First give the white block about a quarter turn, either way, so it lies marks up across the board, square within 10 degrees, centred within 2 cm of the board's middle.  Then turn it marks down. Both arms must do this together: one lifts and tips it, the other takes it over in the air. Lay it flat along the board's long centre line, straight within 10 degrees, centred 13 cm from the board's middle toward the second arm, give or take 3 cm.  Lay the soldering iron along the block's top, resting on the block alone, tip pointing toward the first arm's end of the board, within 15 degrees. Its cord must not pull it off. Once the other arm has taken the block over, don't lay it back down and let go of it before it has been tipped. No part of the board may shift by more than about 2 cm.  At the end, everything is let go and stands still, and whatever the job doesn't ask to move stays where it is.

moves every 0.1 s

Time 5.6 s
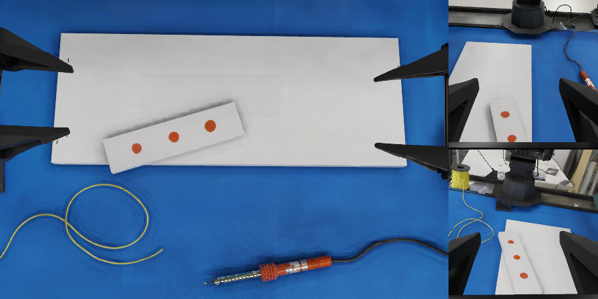C578 R544620288400503499498480598065 L460625291599512503503496400066

L505506501499500508500
L510513501498499515500
L513513502497499519500
L514512503496498520500
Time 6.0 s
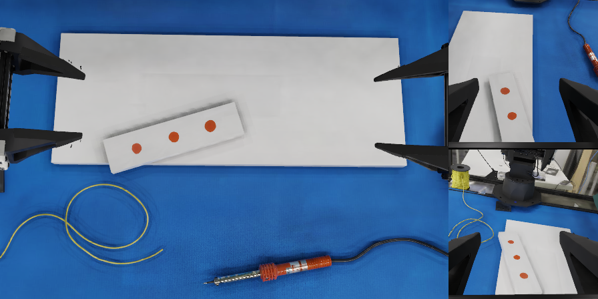C578 R544620288400503499498480598065 L463631291595530503504496400066

L515511503495497520500
L515511503495497521500
L515510503497497520500
L515510503497497520500
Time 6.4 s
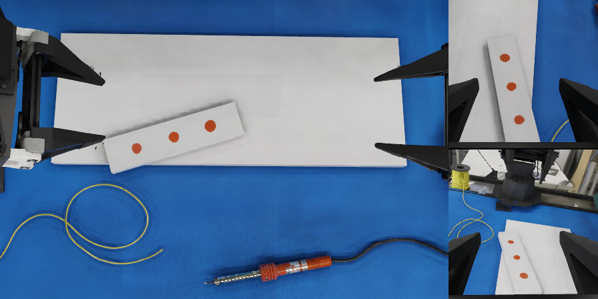C578 R544620288400503499498480598065 L467638292583555503509493401066

L514510503497497520500
L514508503496497520500
L515508503496496519500
L515508503496496519500
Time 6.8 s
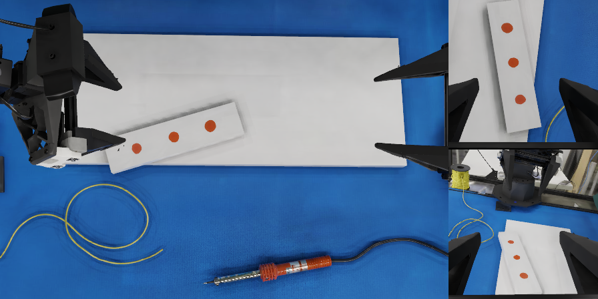C578 R544620288400503499498480598065 L472645293565576503514492401066

L515508503497496519500
L515507503497496519500
L515507503497495519500
L515506503498495519500
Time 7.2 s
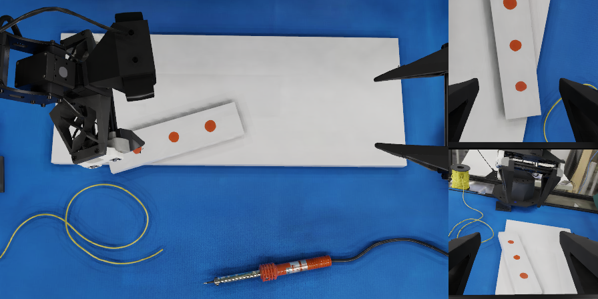C578 R544620288400503499498480598065 L476651293543590503520493402066

L514507503498495519500
L514507503498496519500
L514509503498496519500
L515511503498495518500
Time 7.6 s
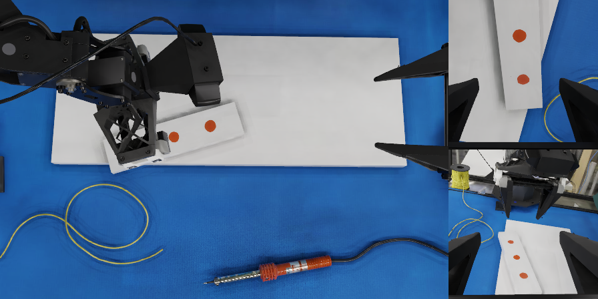C578 R544620288400503499498480598065 L480658294517598502524498403066

L513519503499495516500
L512522503499495514500
L509517502499496510500
L506514502500497504500
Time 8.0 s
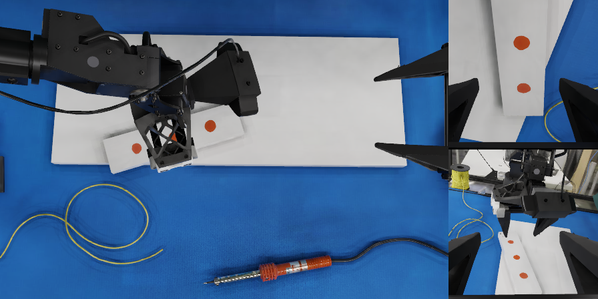C578 R544620288400503499498480598065 L483669294498600501528502404066

L504511502
L504509502500498497500
L501509501
L500505501
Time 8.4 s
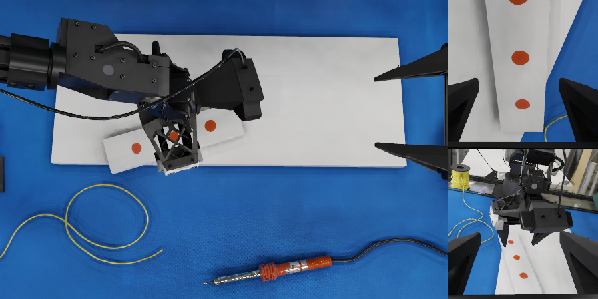C578 R544620288400503499498480598065 L484675294499600501528502404066

L499503501
L499502501
L499502502
L500501501
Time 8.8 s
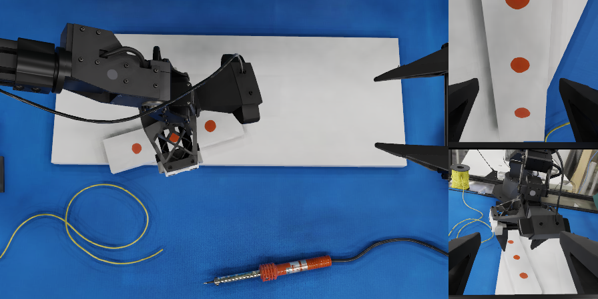C578 R544620288400503499498480598065 L484678294499600501528502404066

L499501501
L500499501
L499496501
L500494501
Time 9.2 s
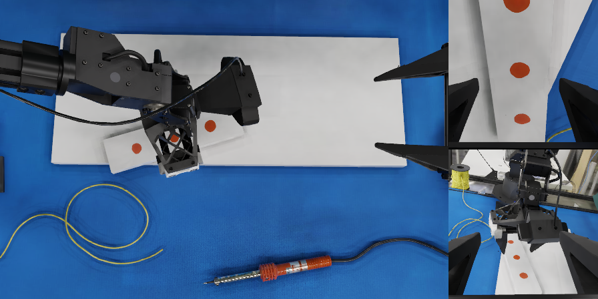C578 R544620288400503499498480598065 L484680294499600501528502404066

L500492501
L500492501
L500492501
L500492501
L500492501
L500492502
L500492501
L499492501
L500492501
L500492501
L500492501
L500492501
L500492502
L500492501
L500492501
L500492501
L500492501
L500492501
L500493501
L500494500
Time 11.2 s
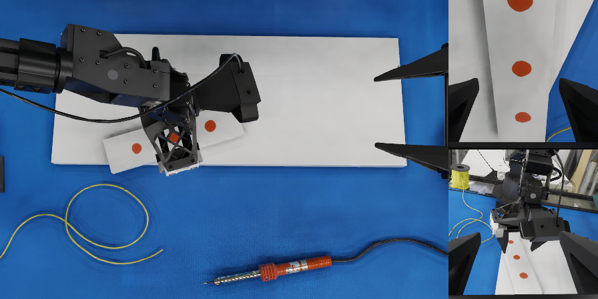C578 R544620288400503499498480598065 L484679295499600501529501404066

L500496500
hold
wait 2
L499501499
L498504498
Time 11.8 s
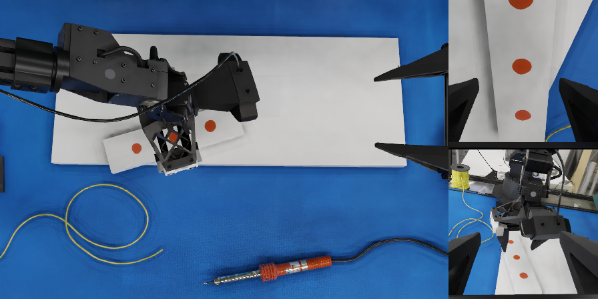C578 R544620288400503499498480598065 L483679295500600501530501405066

L498505497
L499506497
L499507496500500500500
L499507496
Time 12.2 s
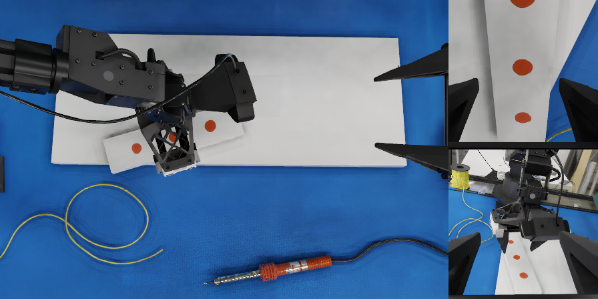C578 R544620288400503499498480598065 L483680295500600501531501405066

L500508497
L500511497
L500510497
L499513497
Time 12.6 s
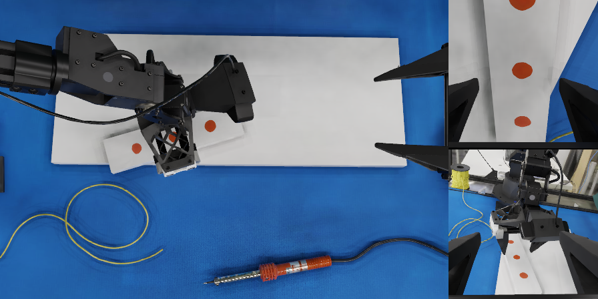C578 R544620288400503499498480598065 L483681295501600501531501405066

L499514497
L498514497
L498514497
L498514497
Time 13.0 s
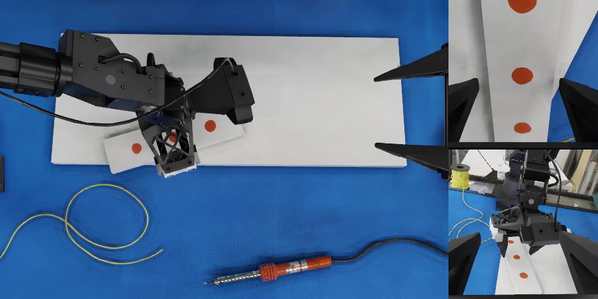C578 R544620288400503499498480598065 L483684295501600501531501405066

L499514497
L499514497
L498514497
L499513497
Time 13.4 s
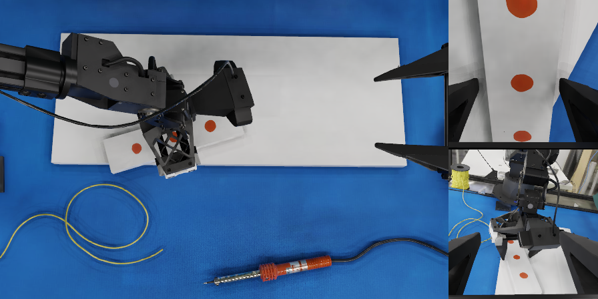C578 R544620288400503499498480598065 L483686295501600501531501405066

L499514497
L499514497
L498514497
L498513497
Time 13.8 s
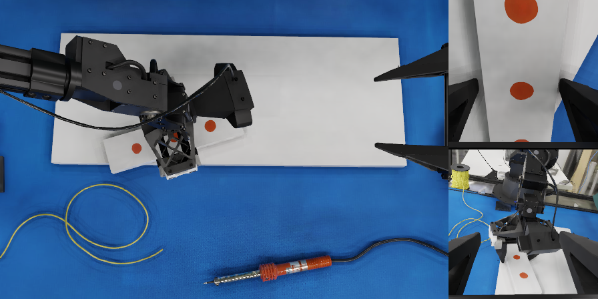C578 R544620288400503499498480598065 L483688295501600501531501405066

L498515497
L500500500500500500500
hold
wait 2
L500501499500500500460
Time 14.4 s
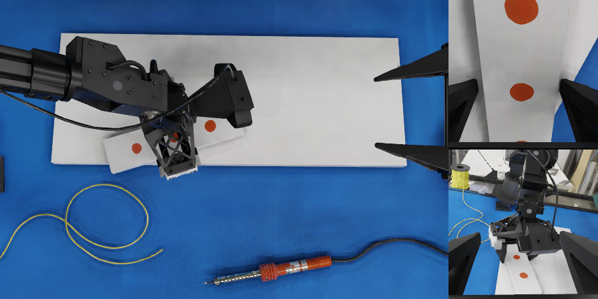C578 R544620288400503499498480598065 L483689295501600501531501405060

L500501499500500500460
L500501499500500500460
L500501499500501500460
L500501499500500500460
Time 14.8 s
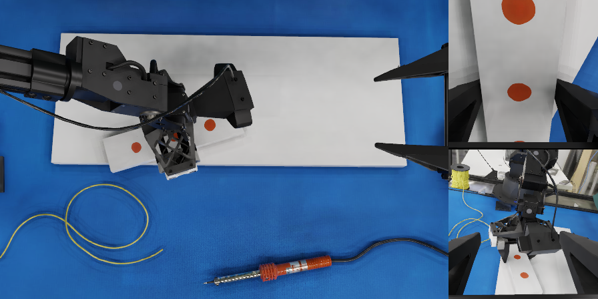C578 R544620288400503499498480598065 L483689295501600501531501405054

L501484500500499500490
L502469501500497500490
L509463505500489499490
L517464508500482498490
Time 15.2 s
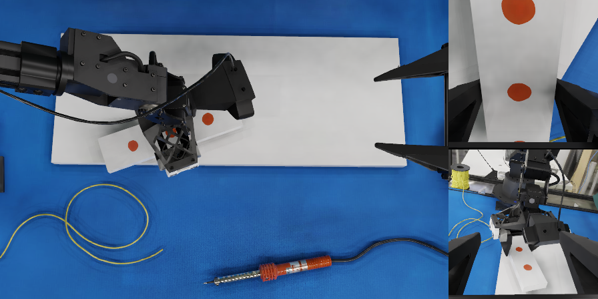C578 R544620288400503499498480598065 L483681295499600501539501408054

L519476511500479498490
L519483512500479498490
L519491512500479499490
L518497511500478500490
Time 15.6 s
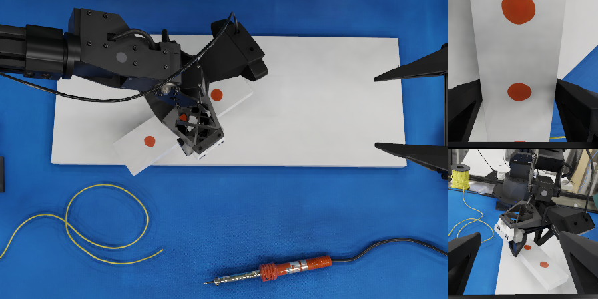C578 R544620288400503499498480598065 L488676299500600501563501422054

L519500511500478500490
L519501511500478500490
L519501512500478500490
L519501511500479500490
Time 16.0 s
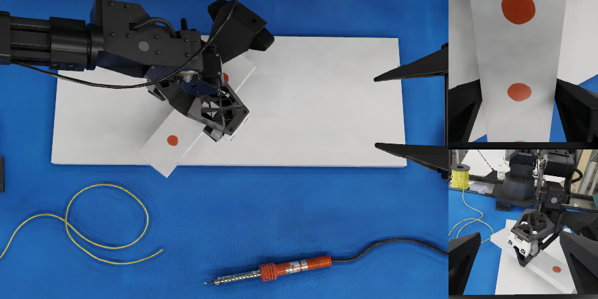C578 R544620288400503499498480598065 L494676303500600501582501443054

L519501512500479500490
L519501512500478500490
L518502513500478500490
L518502512500478500490
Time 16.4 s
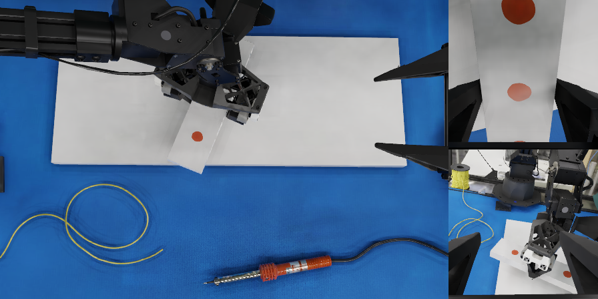C578 R544620288400503499498480598065 L499677307499600501595501468054

L518506512500479500490
L519510512500479500490
L516515509500483500490
L512517508501489500490
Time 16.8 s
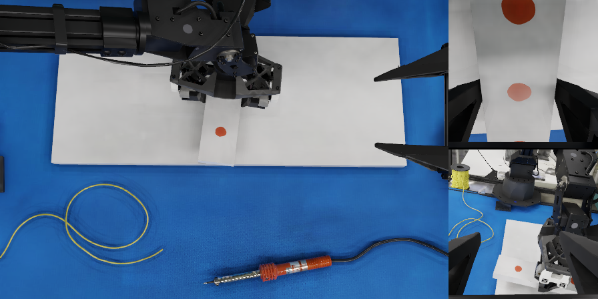C578 R544620288400503499498480598065 L503681310498600500600502492054

L508517505501493500490
L508513505501495499490
L507509504501496499490
L506507504
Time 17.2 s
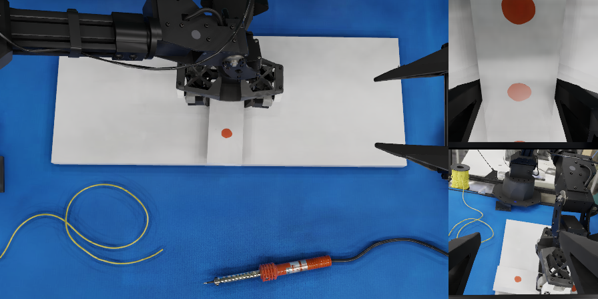C578 R544620288400503499498480598065 L504685311497600500600503498054

L505507503
L505507503
L504508503
L503510503
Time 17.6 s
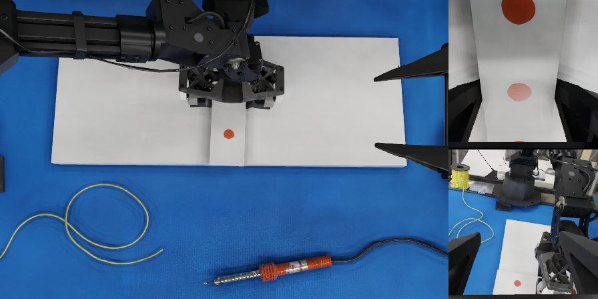C578 R544620288400503499498480598065 L505688311498600500600502499054

L502507503
L501504502
L500504502
L500504502
L500503502
L500504502
L500504502
L499504502
L500503501
L500502501
L500502501
L500502501
L500502501
L500502501
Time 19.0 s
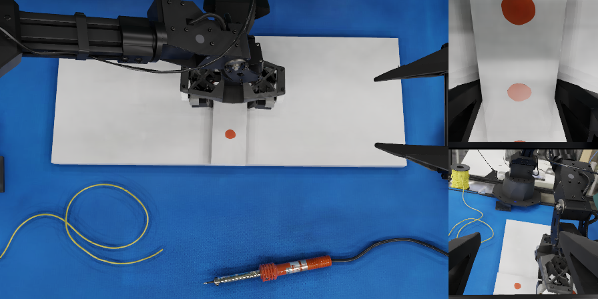C578 R544620288400503499498480598065 L505689311499600501600501499054

L500502501500500500514
L500502501500500500512
L500502501500500500511
L499502500
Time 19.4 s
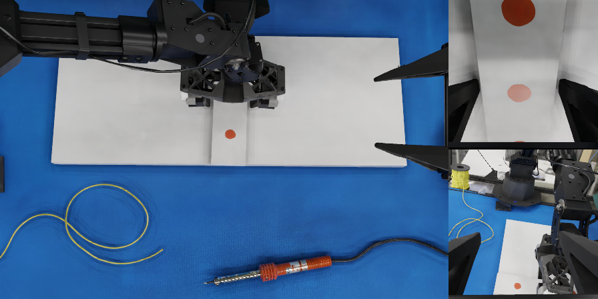C578 R544620288400503499498480598065 L505689311499600501600501499064

L499502500
L499502500
L500502501
L500496502
L499489502
L500485507
L501481511
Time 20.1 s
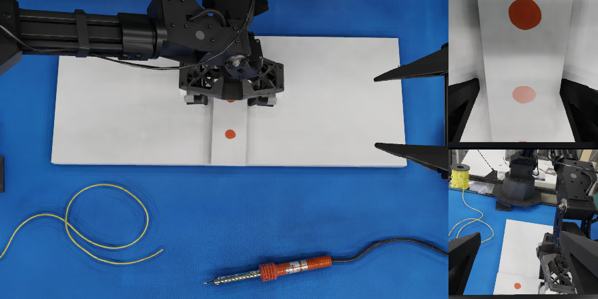C578 R544620288400503499498480598065 L504688313497600500600503499065

L503484515
L504486517
L504488512
L504493510
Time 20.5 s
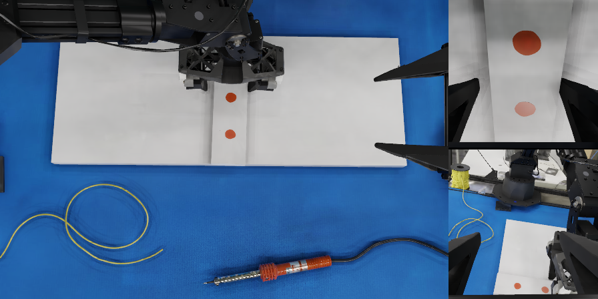C578 R544620288400503499498480598065 L504686318497600500600503500065

L504497508
L504498508
L503498506
L503501504
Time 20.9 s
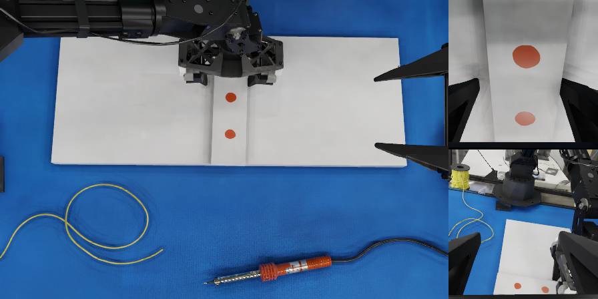C578 R544620288400503499498480598065 L504687320497600500600503500065

L504502501
L504504501
L503505500
L502502500
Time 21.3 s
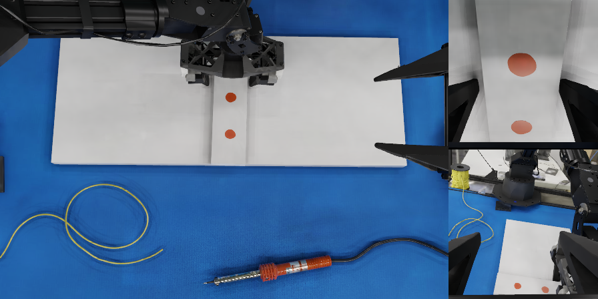C578 R544620288400503499498480598065 L505688320498600501600502500065

hold
hold
hold
hold
hold
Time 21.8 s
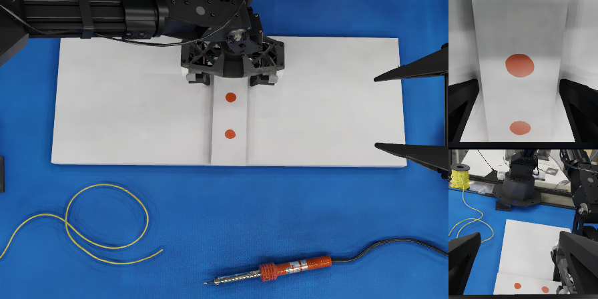C578 R544620288400503499498480598065 L505688321499600501600502499065

L500500500500500500460
L500500499500500500460
L500500499500500500460
L500500499500500500460
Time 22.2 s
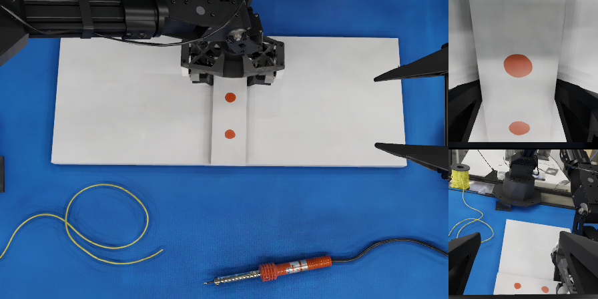C578 R544620288400503499498480598065 L505688321499600501600501499054

L500500499500500500460
L500485499500501499490
L500470498
L500468498500502498490
L504456496502507491490
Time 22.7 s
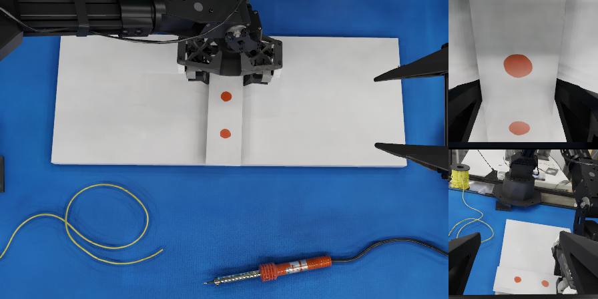C578 R544620288400503499498480598065 L504685320497600500600503497054

L506449493504512485490
L505458493503510487490
L504466490504511487490
L503471487504514486490
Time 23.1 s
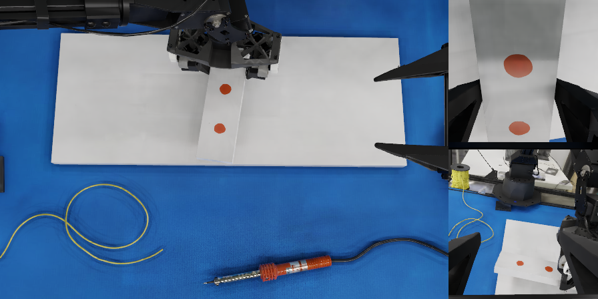C578 R544620288400503499498480598065 L505674319511599504598490484054

L504469485506516482490
L503470484507516482490
L503472485507516482490
L503474485508517482490
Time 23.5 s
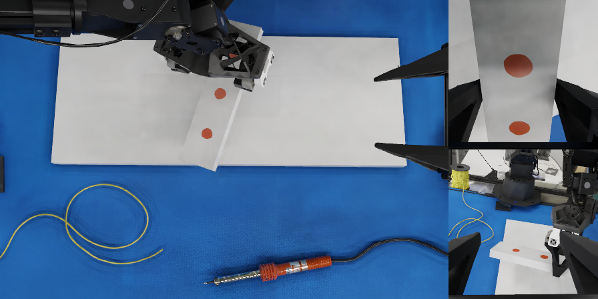C578 R544620288400503499498480598065 L505667315530595507590474464054

L503476486508516482490
L503476486508516482490
L503476485509515482490
L503476485510515482490
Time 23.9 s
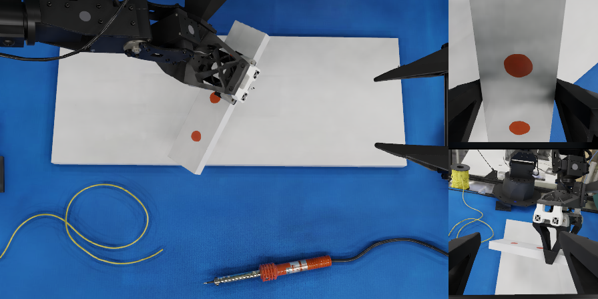C578 R544620288400503499498480598065 L506661311549587509575463445054

L503476484510515482490
L503476485511515482490
L503476485511514482490
L503477484511513482490
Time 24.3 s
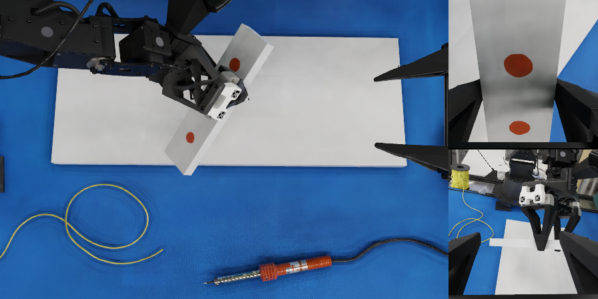C578 R544620288400503499498480598065 L506655307566575510557460428054

L503476485512513482490
L502477485512513482490
R490506501498500500500 L502478485512512482490
R481513502496501500500 L502478485512511481490
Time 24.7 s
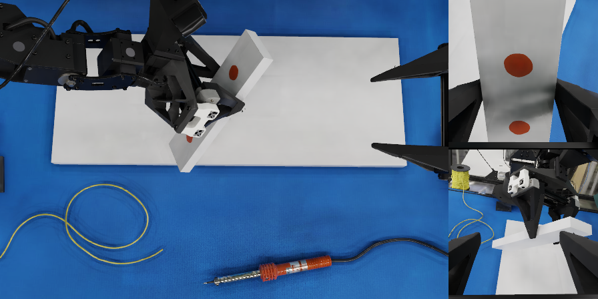C578 R542621289400503499498481598065 L506649303580559509537463415054

R474518502495501501500 L502477484512510481490
R473519502495501501500 L501477485512510481490
R473519502495500501500 L501477485514511482490
R473517502495500501500 L501478484516511482490
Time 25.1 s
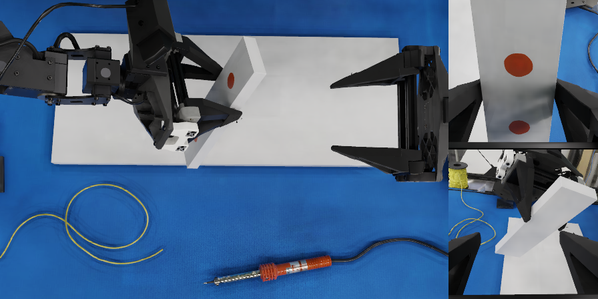C578 R533629289400504500499487599065 L506643299591541507520472406054

R472515502495500502500 L501478484515510481490
R472512501495501503500 L501478483513508481490
R481505501496501503500 L501483489509505487490
R484503501496500503500 L501485490508504489490
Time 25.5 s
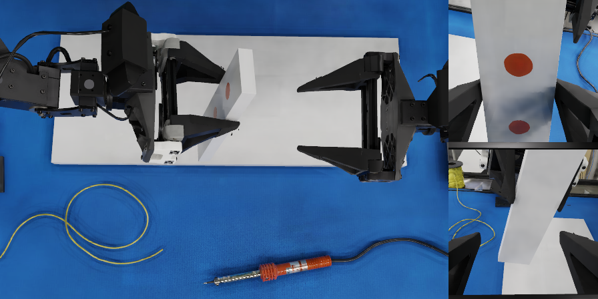C578 R525635291400504501501492600065 L506638295597524504508485402054

R484502500496499502500 L501487490507504489490
R484502500497499502500 L501487490507504489490
R487501500498500502500 L501490490506503491490
R489500500498500502500 L501493491506502493490
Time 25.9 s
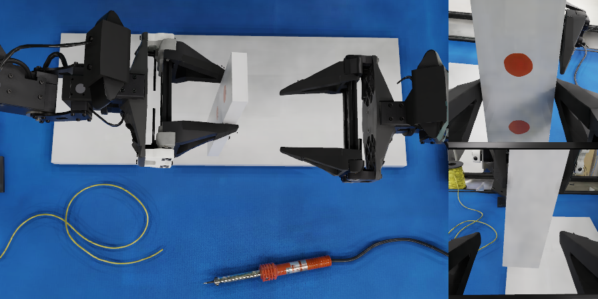C578 R520638291400504501500495600065 L506633293599512502503493400054

R491499499498500503500 L501496491505502493490
R491498499498500503500 L501497492504502494490
R491498499498500502500 L501497493504502494490
R491497499498499502500 L501497493505502494490
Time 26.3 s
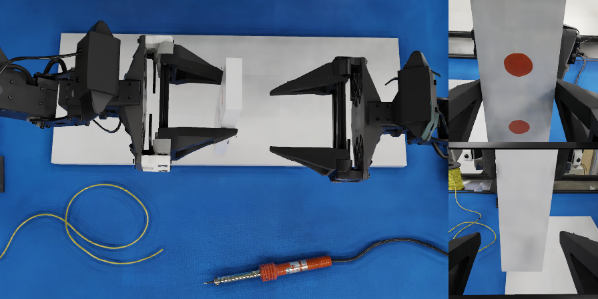C578 R517640291400503501501497600065 L506631292600504501501498400054

R493496499498499503500 L501497493505502494490
R495495499 L502499494503502496490
R497494499 L502501495
R499493499 L502502495
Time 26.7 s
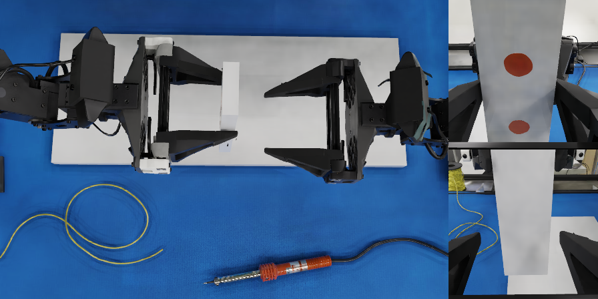C578 R516641291400503501500497600065 L506630291600500500500502400054

R499493499 L501503497
R499493499 L501502496
R499493499 L501502496
R499493499 L501503497
R499493499 L502502496
R499493499 L502502496
R499493499 L502502496
R499493499 L501501497
R500494499 L502502496
R500494499 L502502497
R500494499 L502502497
R500494499 L502502496
R500494499 L501502496
R500494498 L502502496
R500495499 L502502496
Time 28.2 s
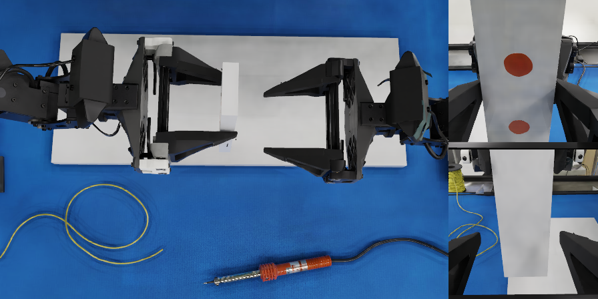C578 R516640291400502501501498600065 L506630291600500500500502400054

R500494499 L501501497
R500495500 L502502496
R500496500 L502502496
R499496499 L502502496
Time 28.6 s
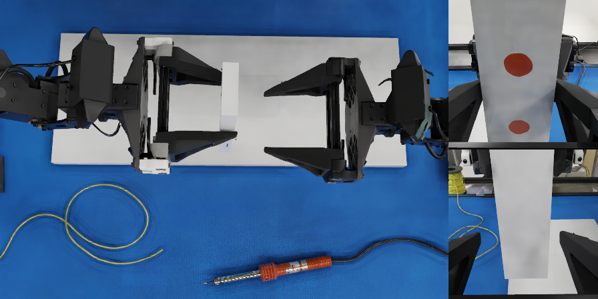C578 R516640291400502501501498600065 L506630291600500500500502400054

R500498499 L501501496
R500497499 L501501496
R500497499 L502502497
R493494501 L501501497
R486492503 L502502496
R481493503500500500500 L502502496
R480497503 L501501497
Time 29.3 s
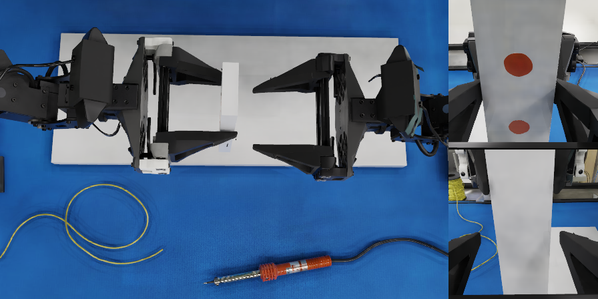C578 R511637292400501500500498600065 L506630291600500500500502400054

R486499503 L501501497
R488499501 L502502496
R489500501 L502502496
R488500501 L502502496
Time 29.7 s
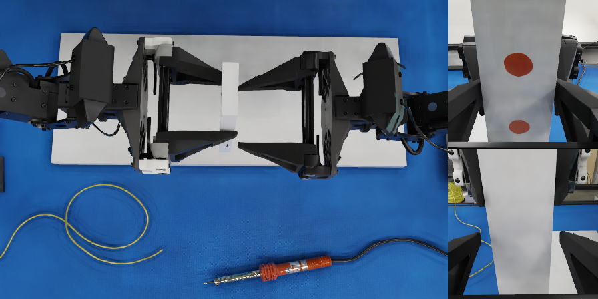C578 R507637292400501500500498600065 L506630291600500500500502400054

R490500501 L502502496
R491500500 L502503496
R492500500 L502502496
R491500500 L501500498
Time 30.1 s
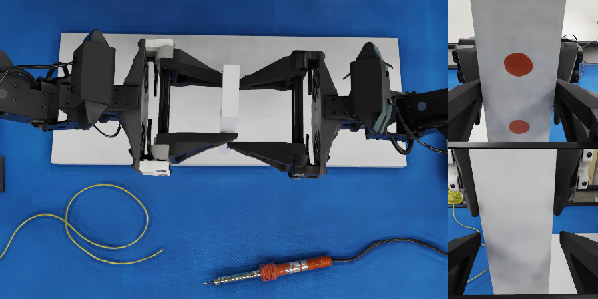C578 R504637292400501501501498600065 L506630290600500500500502400054

R491499499
R494500498 L501501498
R497499499
L501500498
